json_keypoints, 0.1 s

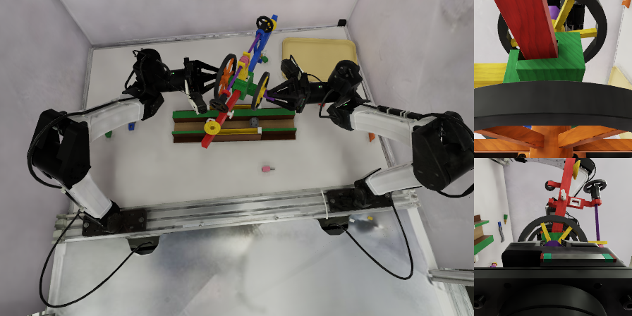R 253 -116 281, 1 100 2, 0 -2 100, 21. L 329 18 284, 2 -100 -2, 1 2 -100, 26. Camera -145 5 885, 36 -2 -93, -9 -100 -2
{"right": {"points": [252.4, -236.3, 278.4, 253.6, -115.9, 261.0, 253.4, -116.8, 301.6]}, "left": {"points": [326.6, 137.6, 286.8, 328.7, 18.1, 261.3, 328.4, 17.2, 307.7]}}

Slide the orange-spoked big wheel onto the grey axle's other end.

{"right": {"points": [251.8, -235.9, 278.4, 251.6, -115.7, 271.2, 251.5, -116.1, 291.2]}, "left": {"points": [324.2, 137.0, 277.8, 324.1, 18.0, 242.1, 324.7, 16.0, 305.8]}}
